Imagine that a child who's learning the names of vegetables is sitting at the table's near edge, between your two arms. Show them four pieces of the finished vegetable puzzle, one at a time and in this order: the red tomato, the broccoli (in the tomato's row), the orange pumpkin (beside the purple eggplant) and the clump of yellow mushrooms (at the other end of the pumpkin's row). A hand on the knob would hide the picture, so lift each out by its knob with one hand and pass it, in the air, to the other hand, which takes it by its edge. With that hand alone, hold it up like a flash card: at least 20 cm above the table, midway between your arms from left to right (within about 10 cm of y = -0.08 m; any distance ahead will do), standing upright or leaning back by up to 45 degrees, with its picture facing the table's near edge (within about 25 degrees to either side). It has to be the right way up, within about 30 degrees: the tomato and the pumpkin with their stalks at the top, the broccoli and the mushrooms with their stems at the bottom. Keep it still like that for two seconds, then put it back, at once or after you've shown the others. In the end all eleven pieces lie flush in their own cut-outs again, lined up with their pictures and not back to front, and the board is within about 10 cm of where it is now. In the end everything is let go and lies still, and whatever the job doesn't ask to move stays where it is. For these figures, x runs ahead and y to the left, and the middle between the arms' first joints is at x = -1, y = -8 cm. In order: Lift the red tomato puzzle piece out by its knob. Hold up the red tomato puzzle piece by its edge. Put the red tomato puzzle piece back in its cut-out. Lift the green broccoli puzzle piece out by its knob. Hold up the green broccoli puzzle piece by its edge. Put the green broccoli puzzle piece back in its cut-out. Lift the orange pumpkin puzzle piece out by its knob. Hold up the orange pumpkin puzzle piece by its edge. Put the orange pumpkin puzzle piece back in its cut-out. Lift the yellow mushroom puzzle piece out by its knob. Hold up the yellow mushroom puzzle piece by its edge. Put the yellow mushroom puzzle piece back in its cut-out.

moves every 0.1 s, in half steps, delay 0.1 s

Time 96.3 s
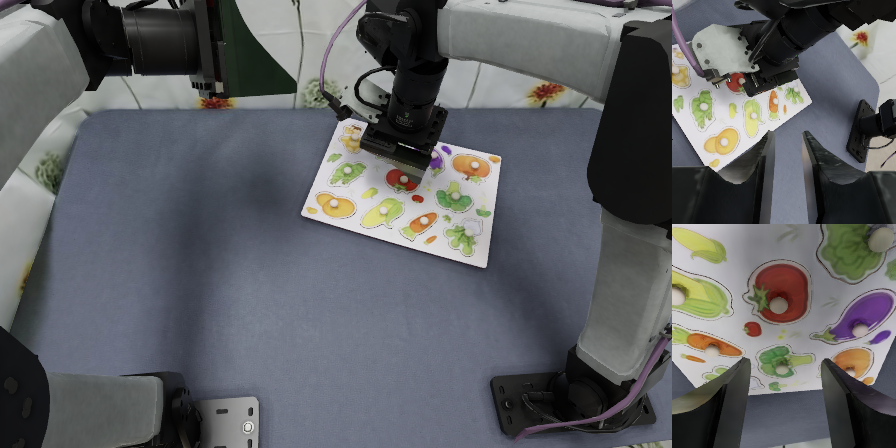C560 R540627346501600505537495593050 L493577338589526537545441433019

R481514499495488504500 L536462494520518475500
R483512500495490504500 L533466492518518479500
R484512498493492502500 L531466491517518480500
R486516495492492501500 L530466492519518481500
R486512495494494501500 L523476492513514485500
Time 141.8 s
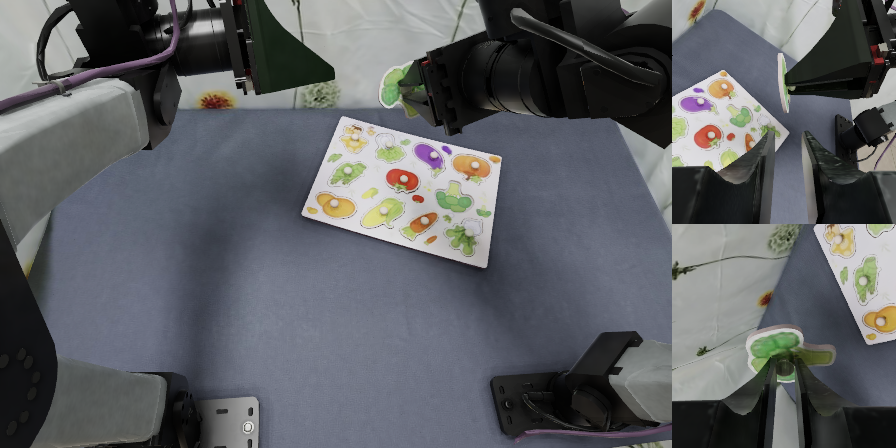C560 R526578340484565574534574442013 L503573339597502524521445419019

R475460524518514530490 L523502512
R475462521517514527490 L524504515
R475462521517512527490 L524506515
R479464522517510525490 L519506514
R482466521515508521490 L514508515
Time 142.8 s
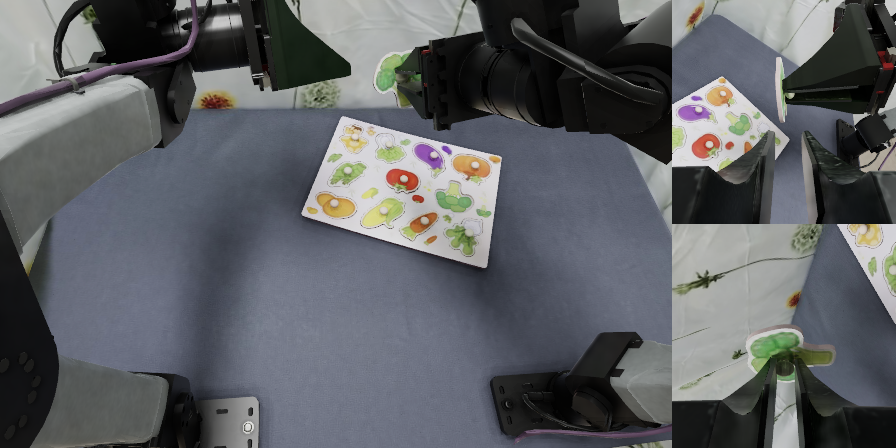C560 R524575341483560578518580443013 L507572340597502524521446418019

R487478515510500510490 L504506508
R489482512509500509490 L502500504
R492488507506500505490
R496494505
hold
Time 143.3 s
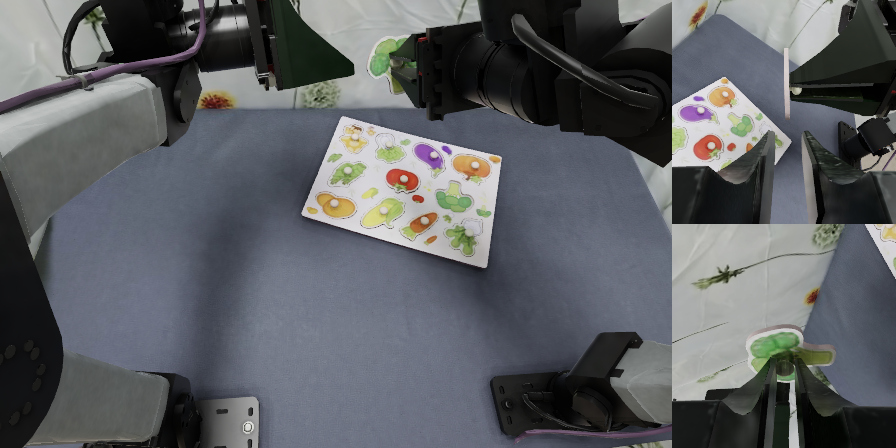C560 R522572343481555581514584447013 L508573341597502525522445419019

hold
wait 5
L507502500
L513502502498498499500
L522502504
L522500506
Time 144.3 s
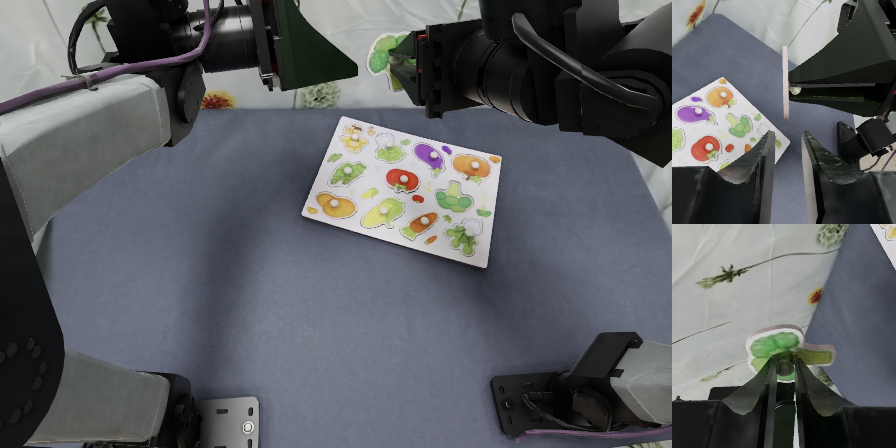C560 R522572343481554582514584448013 L510573341597502524521445419019

L519502509
L513500509
L510498510
L513498509
L514498508
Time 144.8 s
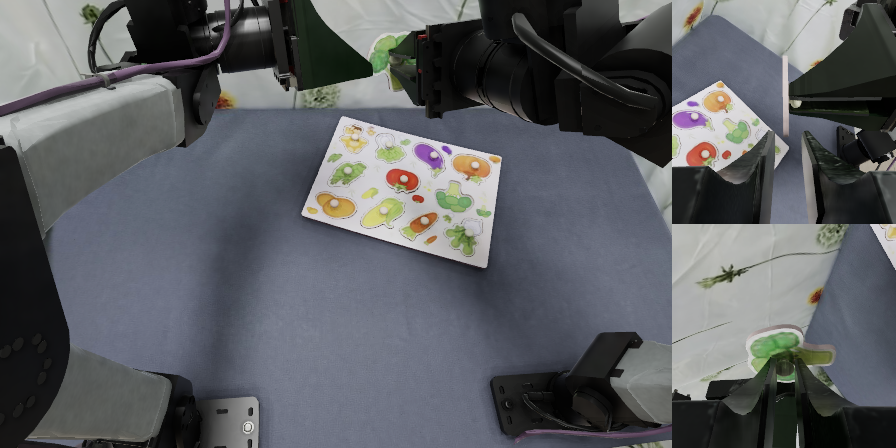C560 R522572343481554582514584448013 L513573342597502525521444420019

L512500507
L508498506
L502498507
L501498506
L499498504
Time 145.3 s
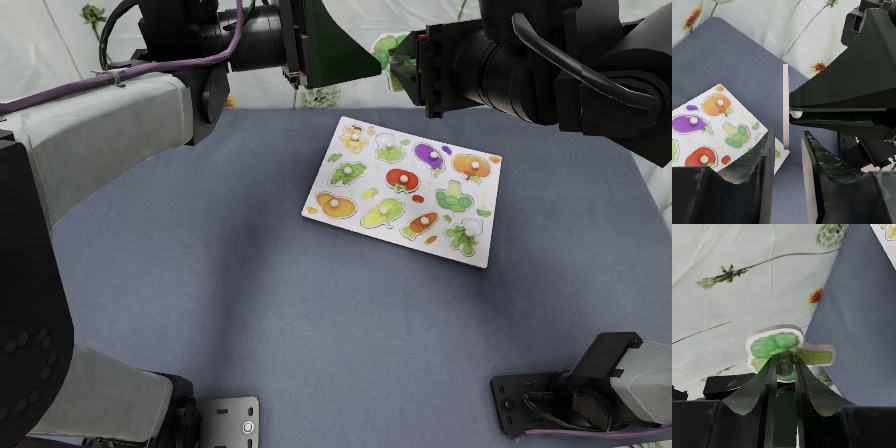C560 R522572343481554582514584448013 L515573342597502525522444420019

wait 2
L499498502500498500494
L499500502500498500494
L500500500500498500490
L500500500500500500492
L501500498500500500494
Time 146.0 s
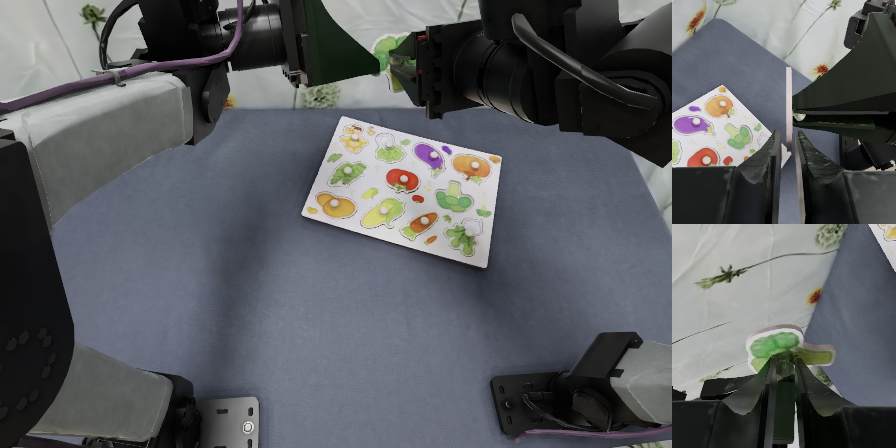C560 R522572343481554582514584447013 L515573343597502526522444420007

hold
hold
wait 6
R498500499499500502519
R498500499499500502519
R498500499500500500516
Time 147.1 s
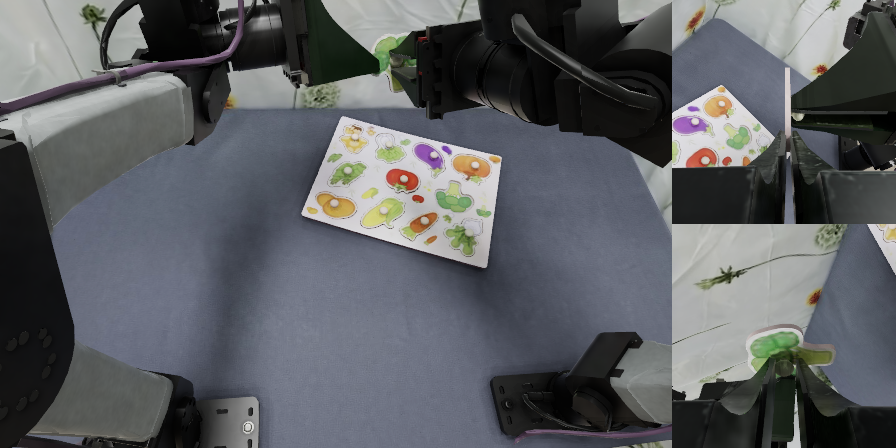C560 R522572343481554582514584447022 L516573343597502526522444420003

hold
hold
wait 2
R502494494499500502517
R505490486500500500517
R507480473500500500510
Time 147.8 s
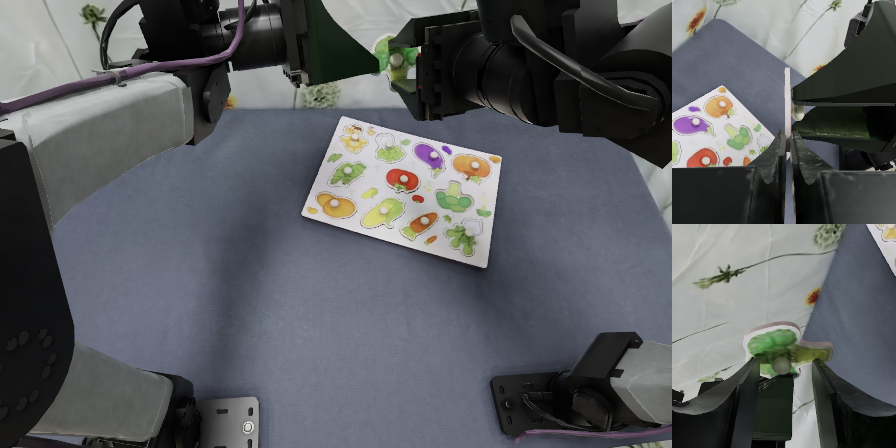C560 R522573343481555581515583447042 L516573343596502526523444420003

R511468461
R539466477
R560470496502506504500
R567478509502506504500
R549492508
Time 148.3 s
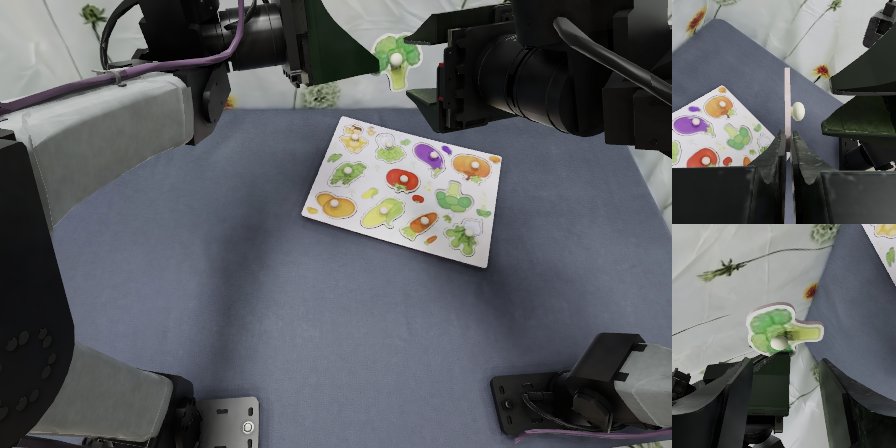C560 R527568338481554582513584447047 L516573343596502526523444420003

R533504502
R526510502497492498500
R526508504497494498500
R525504503498494499500
R517500500500494500500
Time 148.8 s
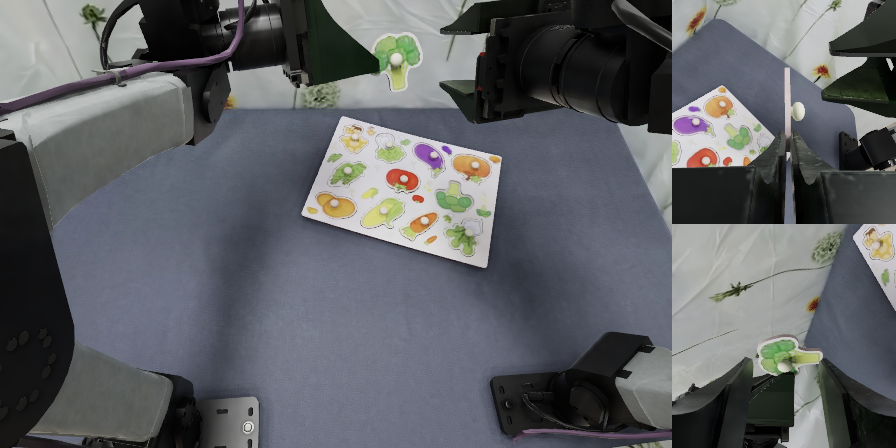C560 R535568340482555582512584447047 L516573343596502526523444420003

R517502500
R516502502
R516500505
R514500505
R508498503
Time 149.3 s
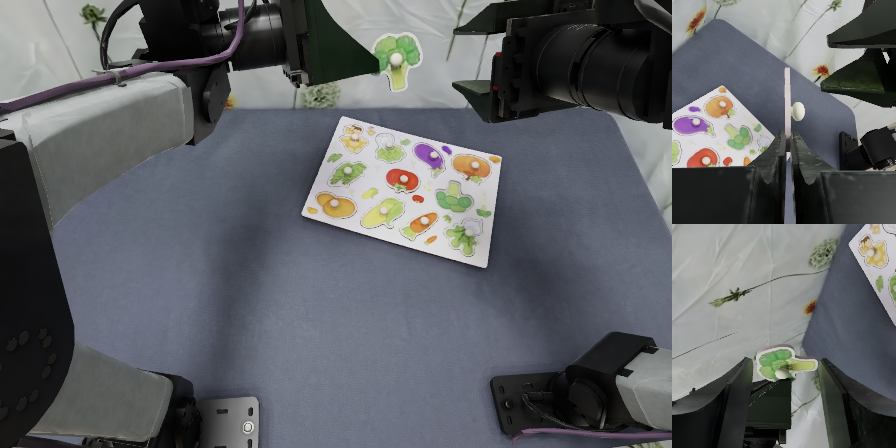C560 R538568340482555581513583446047 L516573343596502526523444420003

R503498500
hold
R502496501
R502496501
R502496501
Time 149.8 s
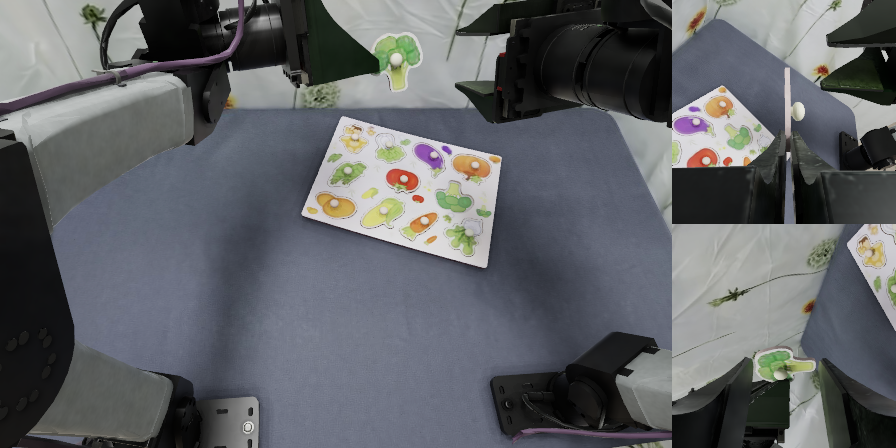C560 R539569340481556581514583446047 L516573343596502526523444420003

R500496503
R500496503
R498494503
R498494503
R498494503
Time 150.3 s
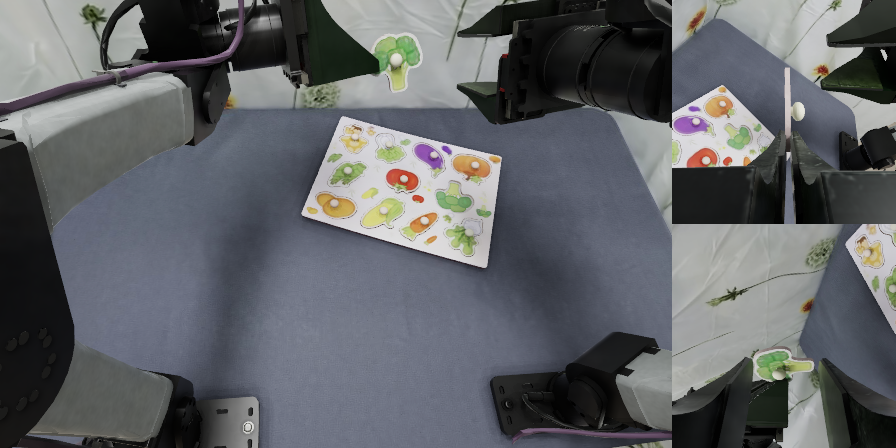C560 R539569340480556581514583446047 L516573343596502526523444420003

R498494503
R499496502
hold
hold
hold
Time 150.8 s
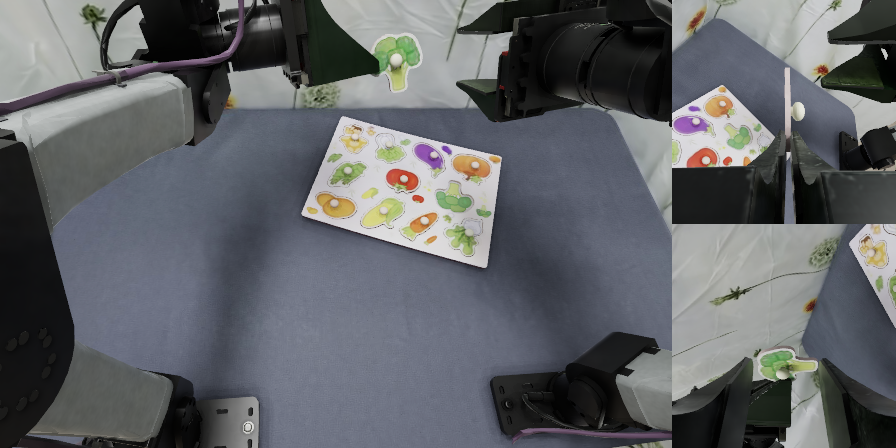C560 R539568340480555581514584447047 L516573343596502526523444420003

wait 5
R471500496
R444500492
R436500493
R443500508500506500500
R457492518502512501500
R463488520503512502500
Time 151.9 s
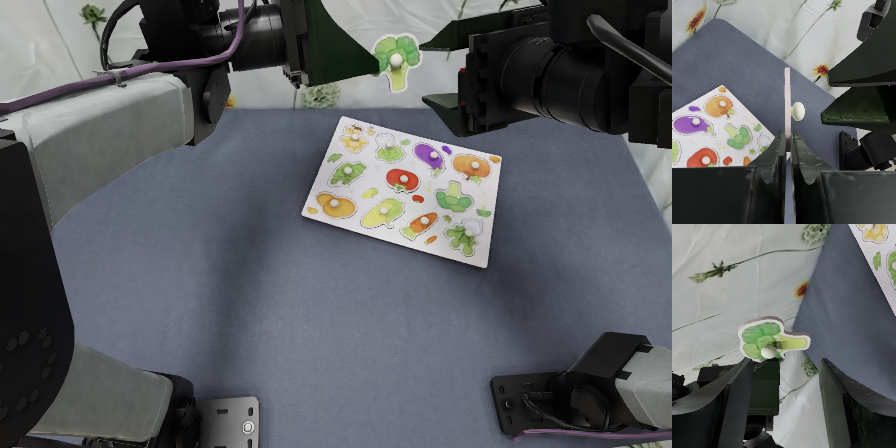C560 R529571337477557579518582446047 L516573343596502526523444420003

R469488519505510504500
R477488518505510504500
R484490523503508502500
R488492526503508502500
R492494529503508502500
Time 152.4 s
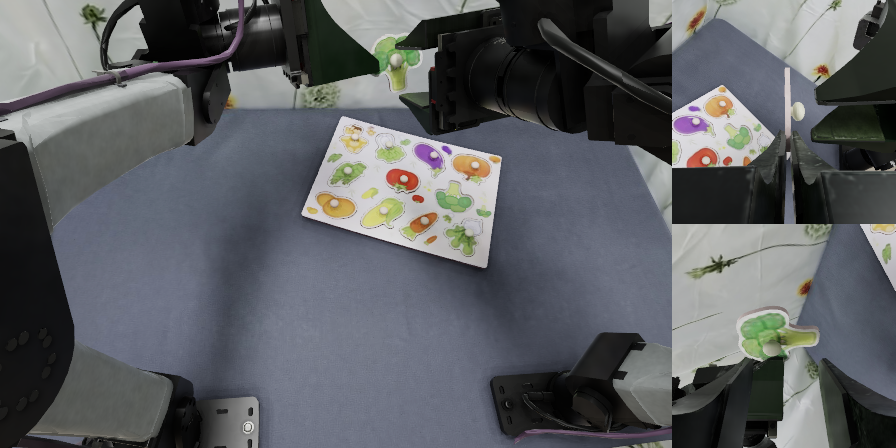C560 R523572339478557579517582446047 L516573343596502526523444420003

R494494528503508502500
R495492524503506502500
R496494522504506501500
R498496523503506500500
R499498522503506500500
